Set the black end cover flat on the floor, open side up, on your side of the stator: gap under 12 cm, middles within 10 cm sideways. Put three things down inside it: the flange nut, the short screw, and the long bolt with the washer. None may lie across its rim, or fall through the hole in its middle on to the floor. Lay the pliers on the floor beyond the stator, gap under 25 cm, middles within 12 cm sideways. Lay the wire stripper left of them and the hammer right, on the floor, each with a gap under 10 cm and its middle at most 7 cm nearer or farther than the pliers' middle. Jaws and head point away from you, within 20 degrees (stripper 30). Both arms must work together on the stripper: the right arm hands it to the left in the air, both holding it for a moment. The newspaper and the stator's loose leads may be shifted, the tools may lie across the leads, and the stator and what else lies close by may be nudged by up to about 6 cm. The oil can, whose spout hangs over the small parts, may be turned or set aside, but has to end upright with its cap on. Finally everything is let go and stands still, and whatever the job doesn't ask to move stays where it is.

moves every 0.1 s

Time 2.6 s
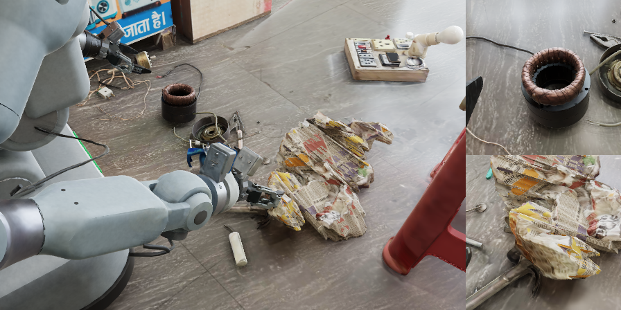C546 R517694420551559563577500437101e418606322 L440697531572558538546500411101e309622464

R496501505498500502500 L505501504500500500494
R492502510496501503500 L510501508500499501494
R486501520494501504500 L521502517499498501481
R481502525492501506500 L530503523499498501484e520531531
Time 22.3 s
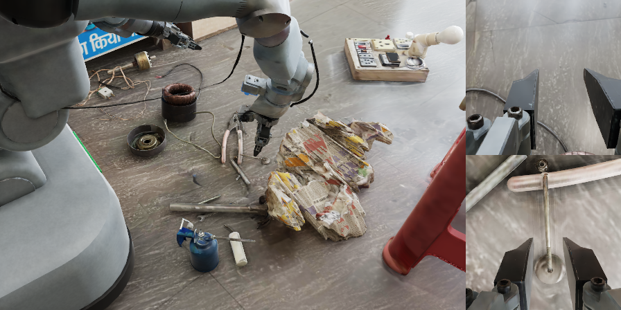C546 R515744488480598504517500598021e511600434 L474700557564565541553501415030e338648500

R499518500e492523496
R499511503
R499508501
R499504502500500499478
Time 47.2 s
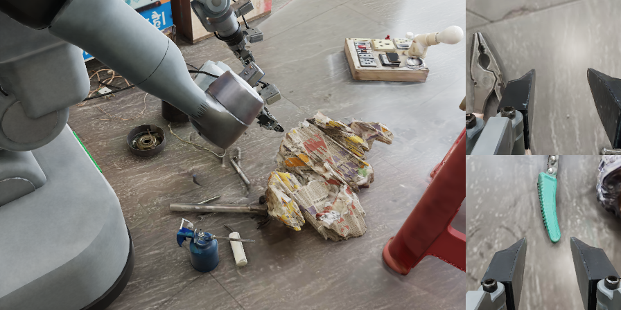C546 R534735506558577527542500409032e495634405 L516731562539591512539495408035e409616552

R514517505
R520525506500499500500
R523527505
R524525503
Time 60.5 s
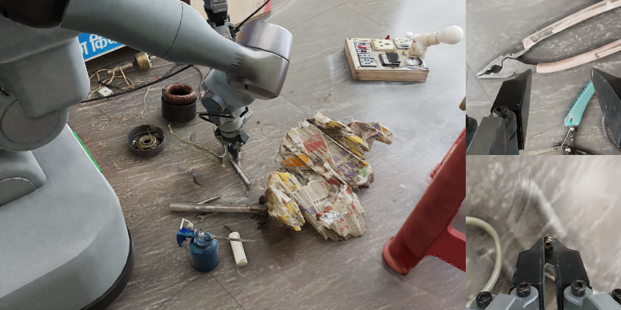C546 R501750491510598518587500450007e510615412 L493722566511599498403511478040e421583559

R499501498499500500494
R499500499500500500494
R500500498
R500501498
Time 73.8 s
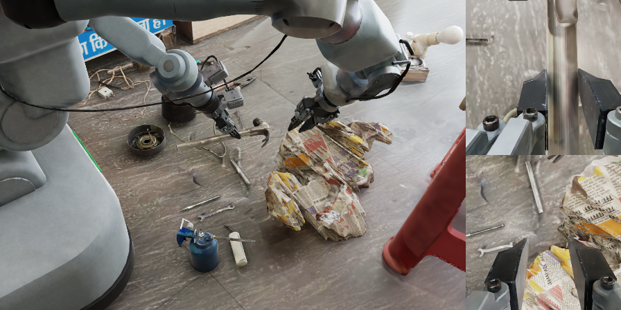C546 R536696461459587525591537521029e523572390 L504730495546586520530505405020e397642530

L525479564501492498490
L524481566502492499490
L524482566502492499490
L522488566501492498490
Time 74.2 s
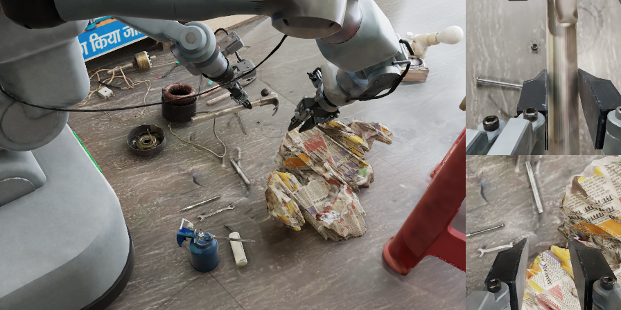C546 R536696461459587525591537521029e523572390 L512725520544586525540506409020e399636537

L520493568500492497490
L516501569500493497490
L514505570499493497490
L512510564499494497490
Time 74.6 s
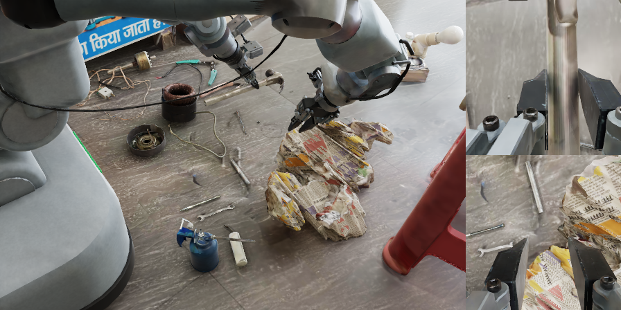C546 R536696461459587525591537521029e523572390 L518728546544586527548503412020e401632541

L511513559499494497490
L508518543500496498490
L508520531500497498490
L506525516
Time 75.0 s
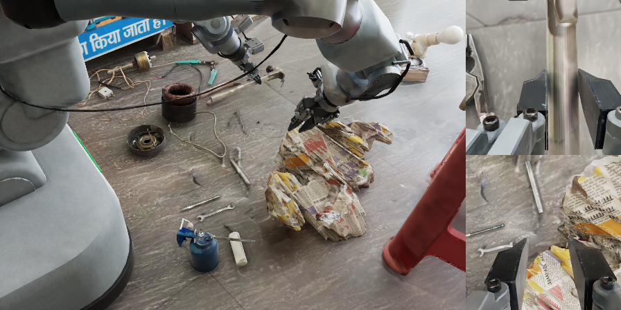C546 R536696461459587525591537521029e523572390 L520737560544586527552500415020e406631540

L504527509
L503524505
L502519503
L503512504
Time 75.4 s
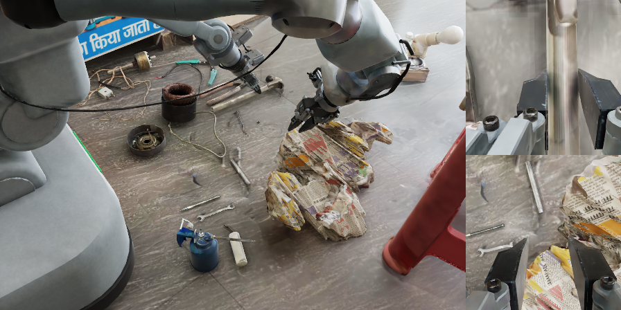C546 R536696461459587525591537521029e523572390 L520747561544586527553500415020e411633535

L503507503
L504501502501500499523
L503499501501500499523
L503498501501500500518
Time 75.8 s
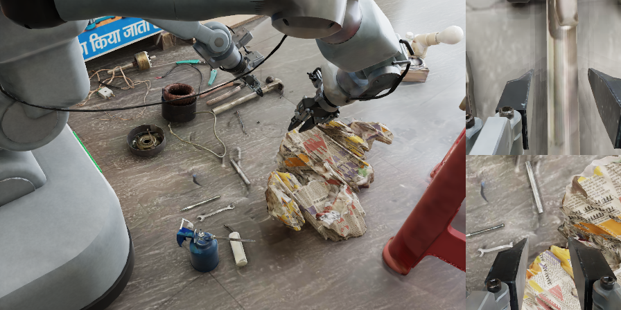C546 R536696461459587525591537521029e523572390 L521749562544585528553500415038e412633533

L502499500500500500505
L502499500
hold
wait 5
L500492499
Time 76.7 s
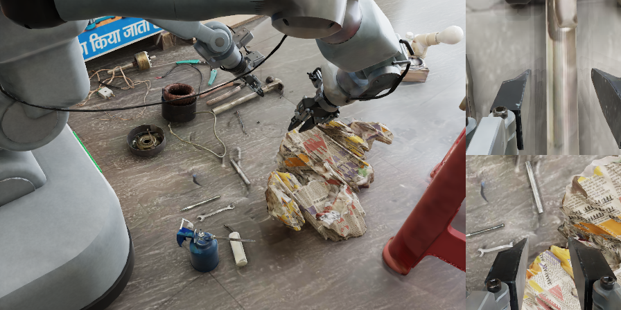C546 R536696461459587525591537521029e523572390 L521748562544585528553500415041e412633534

L500485499501500499500
L497467497502499497500
L495453492502497496500
L494440485502494495500
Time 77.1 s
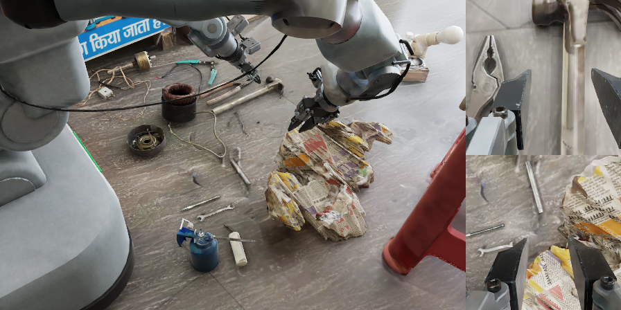C546 R536696461459587525591537521029e523572390 L517734564545583534558502419041e402632540

L494433479503491494500
L493436479503490493500e473509499
L493443481502491494500e479511494
L494462486500494496500
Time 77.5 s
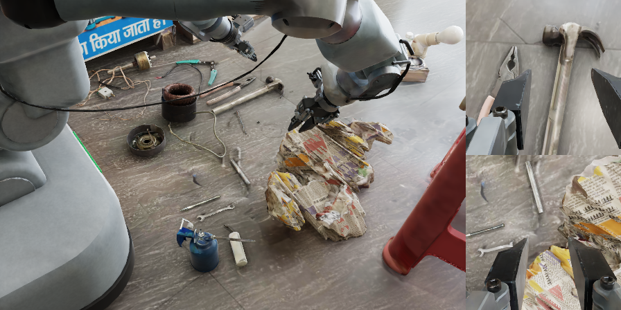C546 R536696461459587525591537521029e523572390 L513710558545578544569501428041e393634542

L498475491500497497500
L497489498
L499497498
hold
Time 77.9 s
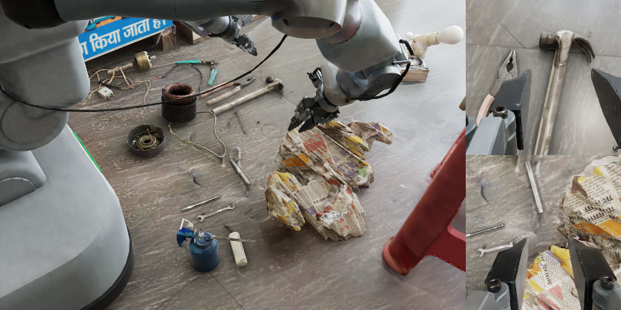C546 R536696461459587525591537521029e523572390 L513706556545577545570500429041e391635542

hold
hold
hold
hold
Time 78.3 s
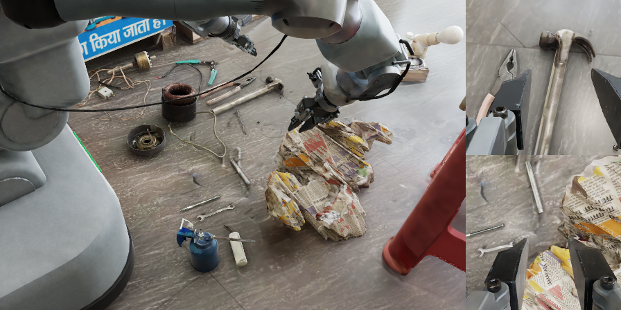C546 R536696461459587525591537521029e523572390 L513706556545577545570500429041e391635542

hold
hold
hold
hold
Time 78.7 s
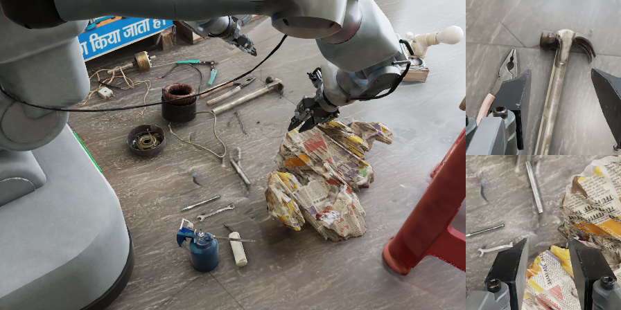C546 R536696461459587525591537521029e523572390 L513706556545577545571500429041e391635542

hold
hold
hold
hold
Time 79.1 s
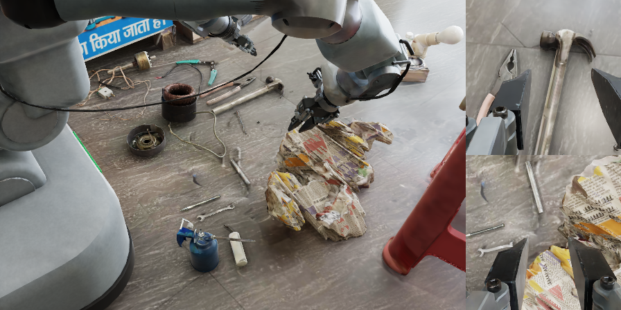C546 R536696461459587525591537521029e523572390 L513706556545577545571500429041e391635542

done
